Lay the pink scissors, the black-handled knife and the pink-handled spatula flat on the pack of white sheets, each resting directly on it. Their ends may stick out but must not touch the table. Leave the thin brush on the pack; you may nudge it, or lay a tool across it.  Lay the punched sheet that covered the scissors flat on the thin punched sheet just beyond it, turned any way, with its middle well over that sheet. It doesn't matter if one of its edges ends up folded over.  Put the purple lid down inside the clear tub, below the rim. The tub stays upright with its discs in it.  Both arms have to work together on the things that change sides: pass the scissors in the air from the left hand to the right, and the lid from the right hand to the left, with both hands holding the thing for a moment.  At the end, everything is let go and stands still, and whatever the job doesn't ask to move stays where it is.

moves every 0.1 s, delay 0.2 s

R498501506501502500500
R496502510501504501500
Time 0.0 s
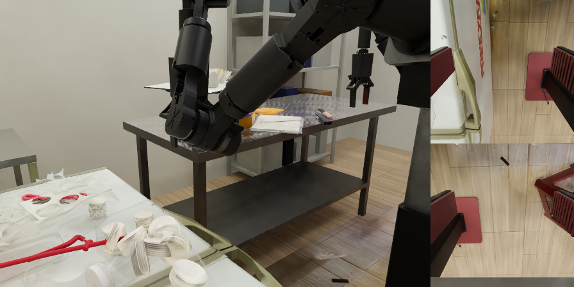C517 R649574608502600499579499561088e696541589 L481570458499600502578500562087e485543411

R493505523504508502500
R490508535506512503500e511494507
R487510546508515503500e510493508
R485511554510516504500
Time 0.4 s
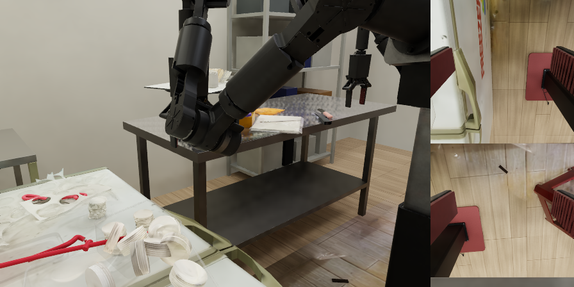C517 R646575615500600504584498554088e697541590 L481570458499600502578500562087e485543411

R485512556511518504500
R485512556510518504500
R484512555510518504500
R484512555510518504500
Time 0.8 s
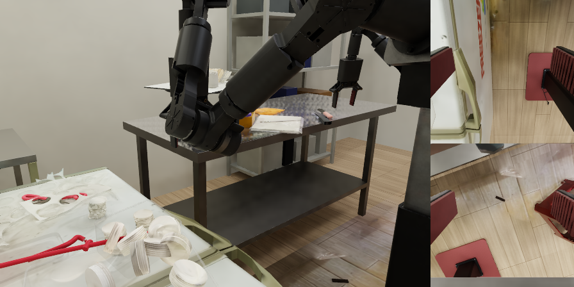C517 R641580639497598520595496531088e698539592 L482570458499600502578500562087e485543411

R487511547509515503500
R488510539507513503500
R491507526504509502500
R494504515502505501500
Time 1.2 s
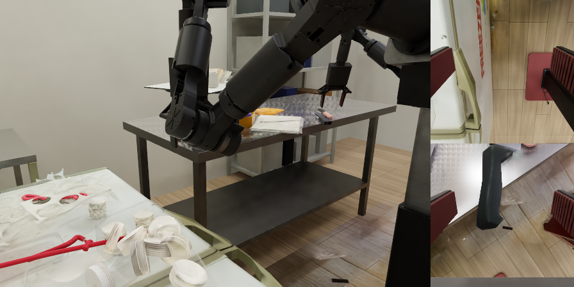C517 R635584661499594535600499506088e694538591 L482570458499600502578500562087e485543411

R496502506
R498502500
R499501498
R499501498
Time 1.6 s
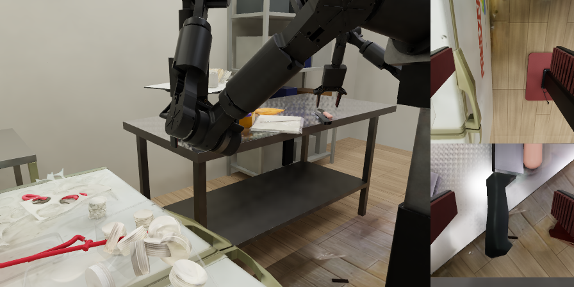C517 R633585667500592539600500500088e691537591 L482570458499600502578500562087e485543411

hold
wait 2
R498506499499500500488
R497512499499500500488
R496520498498501500470
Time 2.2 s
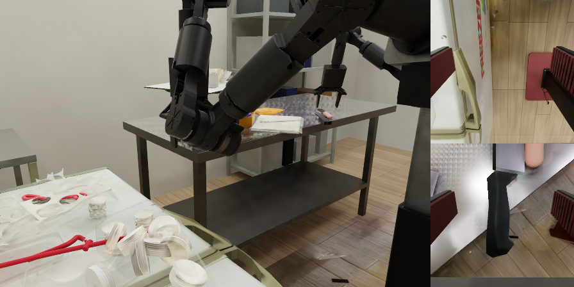C517 R633586667500592538600500499087e690537591 L482570458499600502578500562087e485543411

R496526497497501500480
R497523497498500500486
R498518498
R499514500
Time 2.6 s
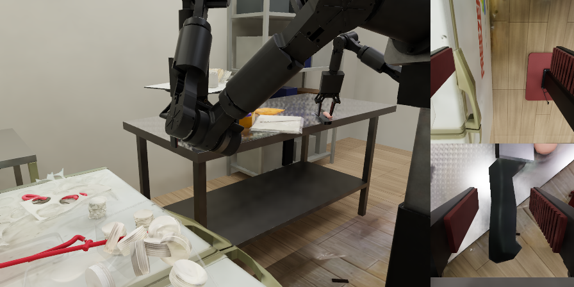C517 R631594666500594535600501498052e689539589 L482570458499600502578500562087e485543411

R501513500
R501507500500500500460
R501502499500500500460
R500500500500500500460
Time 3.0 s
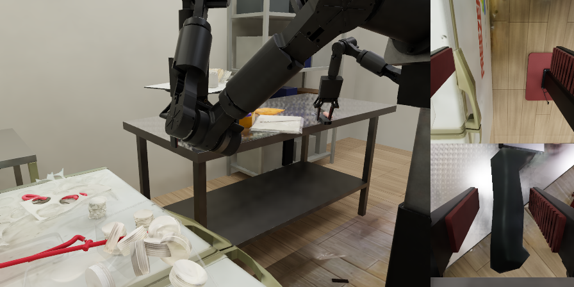C517 R631599666500594535600501499046e689540588 L482570458499600502578500562087e485543411

R500501500500500500469
R500500500500500500469
R500500500500500500469
R497494500
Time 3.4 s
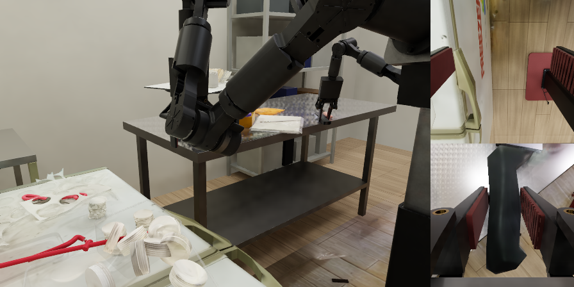C517 R631599666500594535600501499033e689540588 L482570458499600502578500562087e485543411

R494487500
R486472500
R479459500
R469461490500495500490
R462468480500490500490
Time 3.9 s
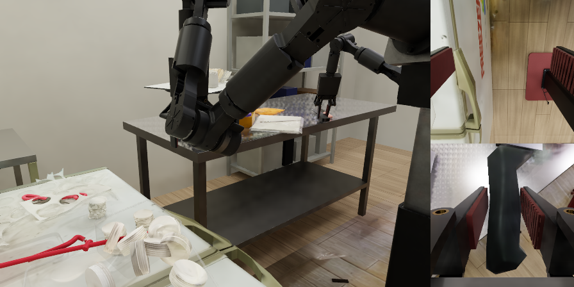C517 R627593665500594534600500499033e685538589 L482570458499600502578500562087e485543411

R455483469500485500490
R451494460500481501490
R449500455500479501490
R449501454500479500490
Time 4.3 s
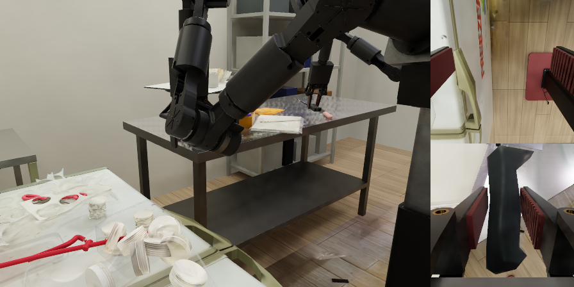C517 R611582656495594535599500515033e677533590 L482570458499600502578500562087e485543411

R454501457500481500490
R459500463500483500490
R472500474500488500490
R482500484500493500490
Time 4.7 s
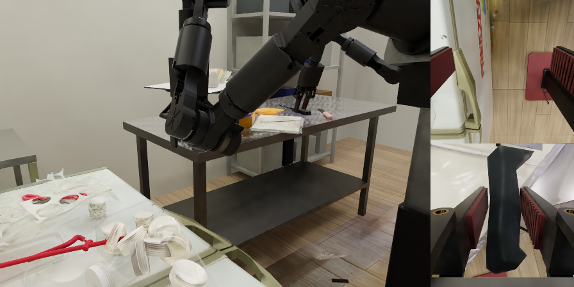C517 R592582638485594531590500543033e671534585 L482570458499600502578500562087e485543411

R492500493
R498500499
R500500500
hold
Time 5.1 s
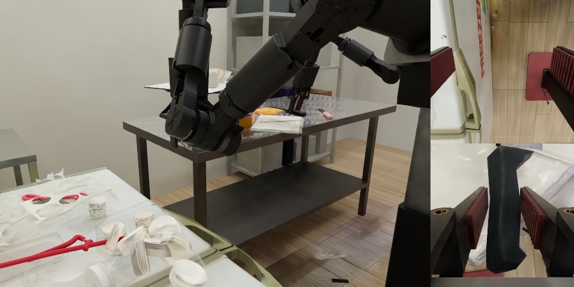C517 R585582632482594530586500552033e668534583 L482570458499600502578500562087e485543411

R500506500
R500512500
R501519499
R501525498500499500490
R501523499
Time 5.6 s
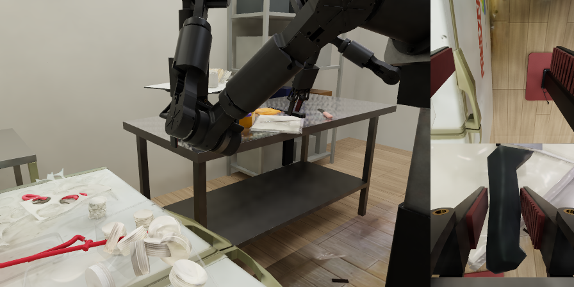C517 R585585632482594530585500552033e669535583 L482570458499600502578500562087e485543411

R501518499
R501513499
R500511500
R500506500500500500518
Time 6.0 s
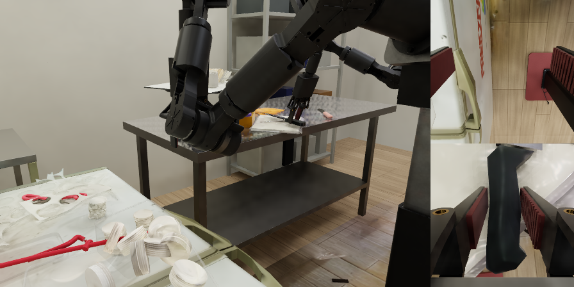C517 R585594632482594529585500552033e671538581 L482570458499600502578500562087e485543411

R501502500500500500518
R500501500500500500517
R500500500500500500507
hold
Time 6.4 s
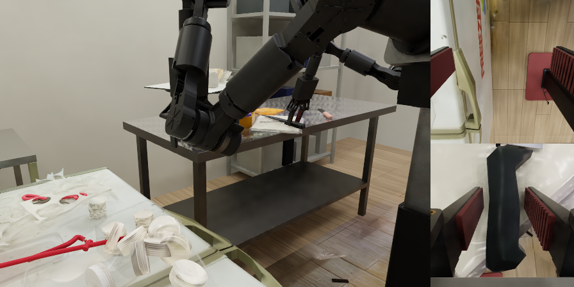C517 R585596632482594529585500553045e672539580 L482570458499600502578500562087e485543411

hold
R500493500
R500485500
R506476507500501500500
R511468513500503500500
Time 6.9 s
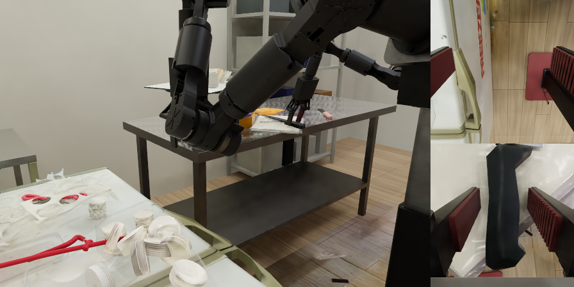C517 R585595631482594529585500553048e672539581 L482570458499600502578500562087e485543411

R525479529501507501500
R537492543501511501500
R545500549501513500500
R546501550501513500500
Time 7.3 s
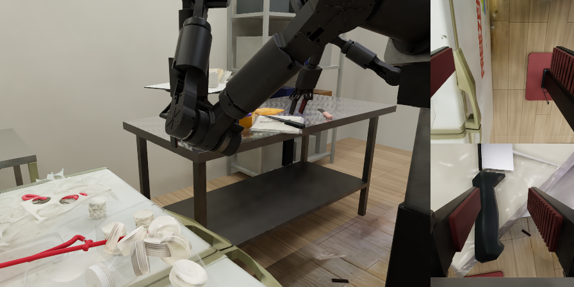C517 R591585639482593531588501547048e673535585 L482570458499600502578500562087e485543411

R547501551501513500500
R547500551501513500500
R548501551500513500500
R547501550500513500500
